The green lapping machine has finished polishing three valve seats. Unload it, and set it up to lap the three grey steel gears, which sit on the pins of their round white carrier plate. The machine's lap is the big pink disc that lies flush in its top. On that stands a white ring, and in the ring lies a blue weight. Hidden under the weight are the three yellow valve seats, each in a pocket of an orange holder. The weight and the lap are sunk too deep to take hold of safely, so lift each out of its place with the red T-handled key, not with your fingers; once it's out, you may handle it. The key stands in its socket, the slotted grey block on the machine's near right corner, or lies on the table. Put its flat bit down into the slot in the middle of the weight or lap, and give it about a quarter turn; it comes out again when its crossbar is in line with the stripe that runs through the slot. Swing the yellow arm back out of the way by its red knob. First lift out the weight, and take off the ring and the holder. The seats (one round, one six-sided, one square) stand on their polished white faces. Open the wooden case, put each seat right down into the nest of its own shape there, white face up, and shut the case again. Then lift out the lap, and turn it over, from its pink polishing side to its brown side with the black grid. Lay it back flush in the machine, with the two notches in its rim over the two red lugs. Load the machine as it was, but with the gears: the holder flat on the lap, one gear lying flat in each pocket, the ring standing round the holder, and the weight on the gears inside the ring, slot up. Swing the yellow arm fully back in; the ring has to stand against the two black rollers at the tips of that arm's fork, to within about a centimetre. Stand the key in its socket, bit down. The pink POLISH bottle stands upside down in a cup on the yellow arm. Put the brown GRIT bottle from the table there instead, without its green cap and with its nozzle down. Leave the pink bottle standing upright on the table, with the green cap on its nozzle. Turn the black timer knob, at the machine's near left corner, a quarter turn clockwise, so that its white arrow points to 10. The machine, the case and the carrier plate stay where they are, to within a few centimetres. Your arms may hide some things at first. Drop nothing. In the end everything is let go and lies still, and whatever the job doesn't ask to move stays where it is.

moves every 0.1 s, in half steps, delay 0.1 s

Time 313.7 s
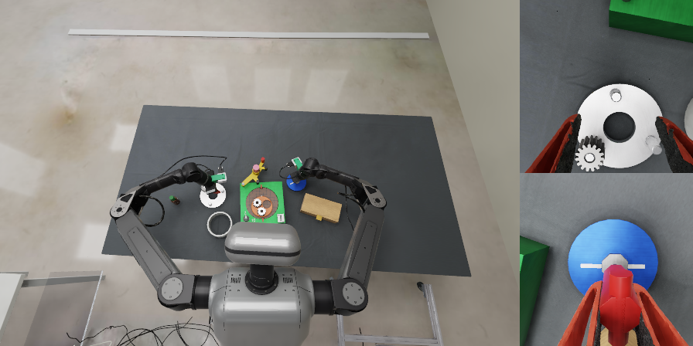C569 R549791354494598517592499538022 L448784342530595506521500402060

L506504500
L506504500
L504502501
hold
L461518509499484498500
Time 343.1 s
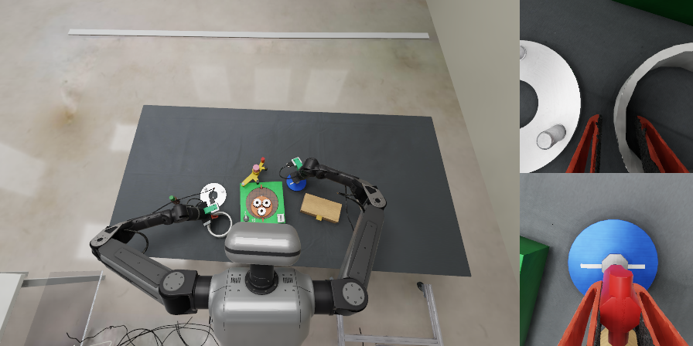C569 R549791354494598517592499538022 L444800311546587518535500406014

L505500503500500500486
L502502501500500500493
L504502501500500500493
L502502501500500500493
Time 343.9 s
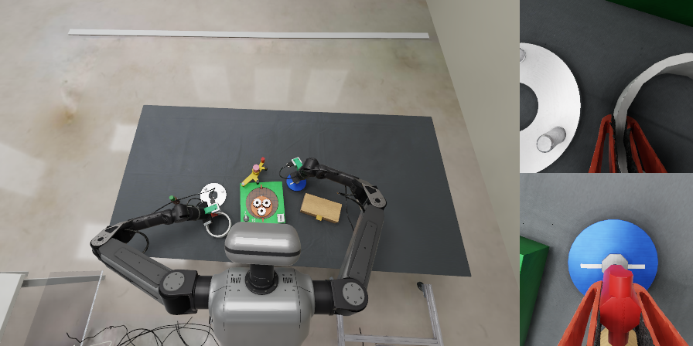C569 R549791354494598517592499538022 L445799311546587517534501406007

L500462500
L494462502
L494466500
L496478499
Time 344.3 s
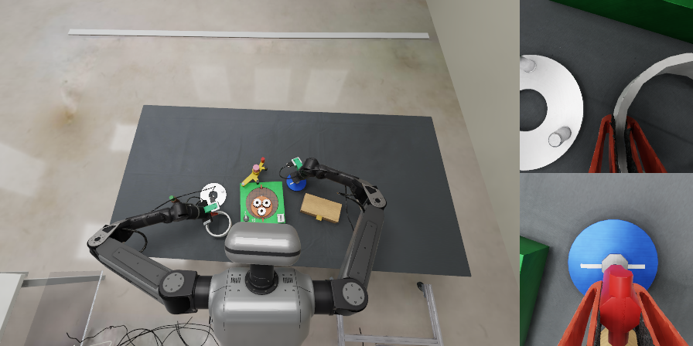C569 R549791354494598517592499538022 L446794311547587517534501406007

L496490499
L496496499
L496496499
L496496499
L496496499
L498496499
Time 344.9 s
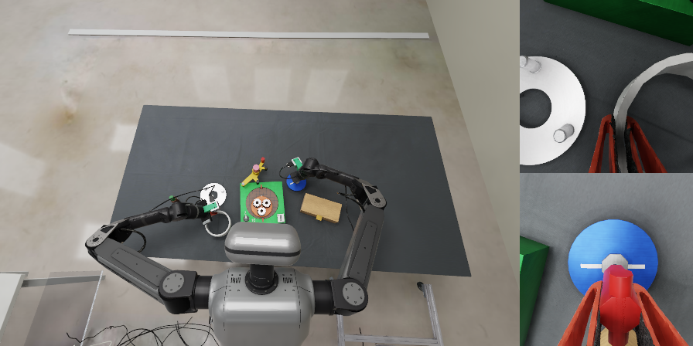C569 R549791354494598517592499538022 L445792311546587518534501406007

hold
hold
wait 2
L510488514
L537460550
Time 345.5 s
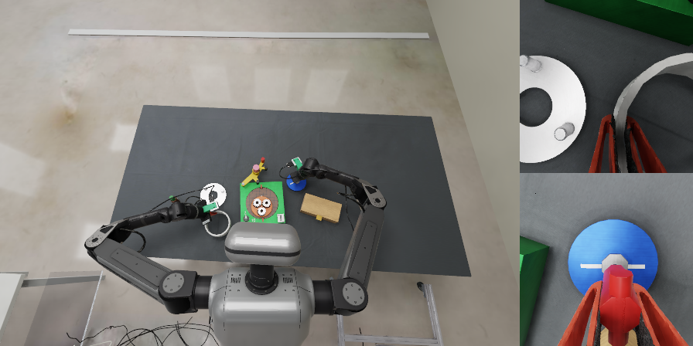C569 R549791354494598517592499538022 L445791311546587517535500406007

L570422588501500498493
L602392604503504495493
L602388590503508497493
L574416558502508499493
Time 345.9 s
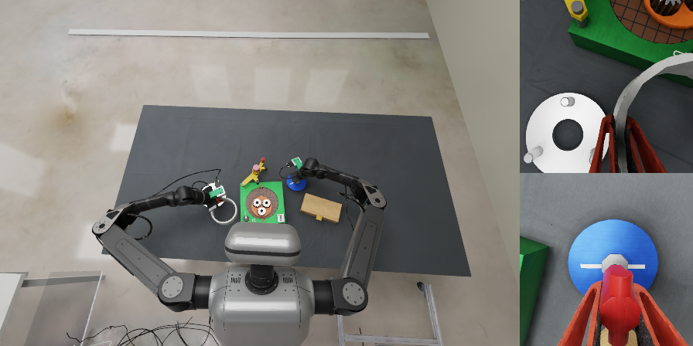C569 R549791354494598517592499538022 L458774328547587517536499407007

L538460525
L514492506
L502504501
L502504501
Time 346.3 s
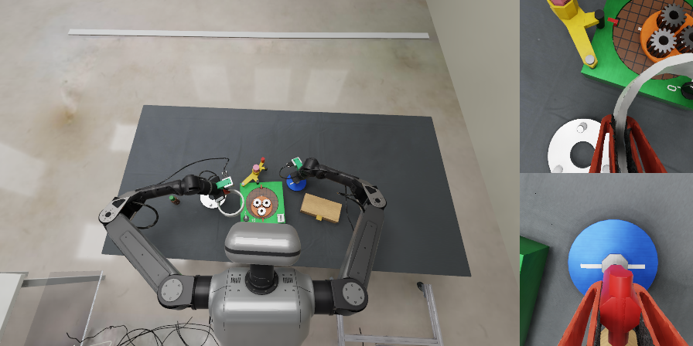C569 R549791354494598517592499538022 L463769331547587516533500406007

hold
hold
hold
L514508504
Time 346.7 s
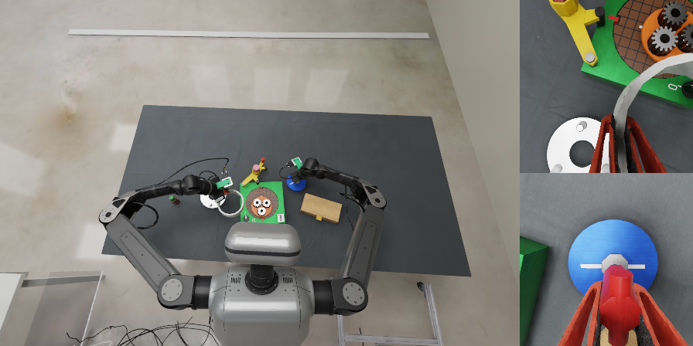C569 R549791354494598517592499538022 L463769331547587516534499406007

L549520511501500502493
L597532514
L641540508502506501493
L660540499502508499493
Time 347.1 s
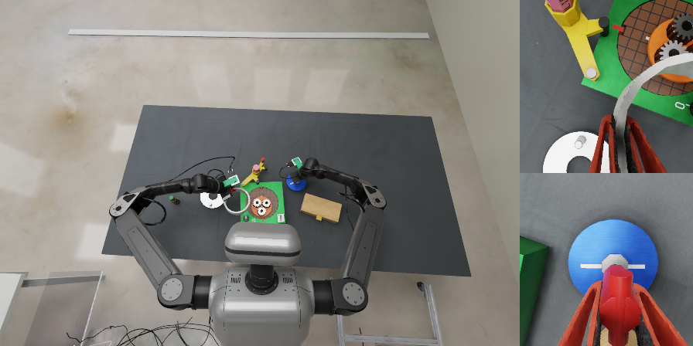C569 R549791354494598517592499538022 L476774335545588518537500407007

L651530491502508499493
L608518486501506498493
L554504491501506498493
L514502498
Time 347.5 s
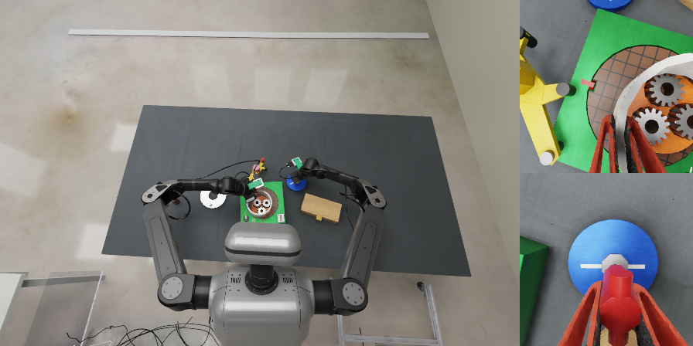C569 R549791354494598517592499538022 L497779332546587516533500406007

L499500504
hold
hold
L506508500
L514528498504500499493
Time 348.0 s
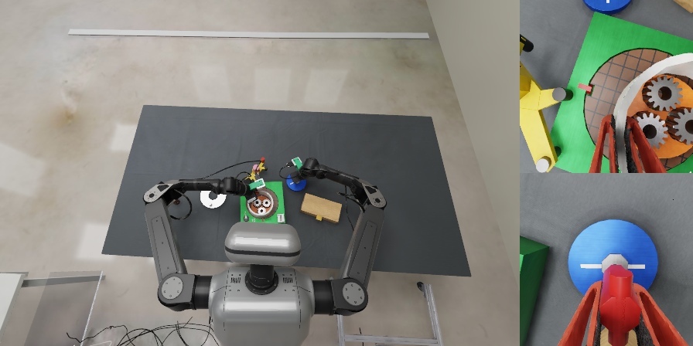C569 R549791354494598517592499538022 L497779333546587517533500406007

L516536498
L514526490
L509514493
hold
